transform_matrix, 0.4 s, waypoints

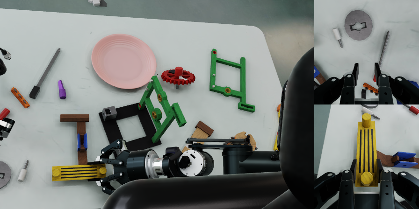R 231 99 40, 18 71 -68, 97 -2 23, 35. L 327 318 74, 0 -17 -99, 41 90 -15, 34. Camera 3 203 857, 42 -30 -85, -15 -95 27
right matrix: -0.145 0.973 0.177 0.231 0.702 -0.025 0.712 0.099 0.698 0.227 -0.679 0.040; gripper: 0.035
left matrix: -0.913 0.408 0.000 0.327 0.402 0.900 -0.168 0.318 -0.069 -0.153 -0.986 0.074; gripper: 0.034

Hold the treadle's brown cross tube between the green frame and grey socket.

right matrix: -0.149 0.973 0.178 0.233 0.704 -0.022 0.710 0.098 0.694 0.231 -0.682 0.032; gripper: 0.018
left matrix: -0.869 0.495 0.027 0.338 0.492 0.867 -0.075 0.332 -0.061 -0.052 -0.997 0.064; gripper: 0.035
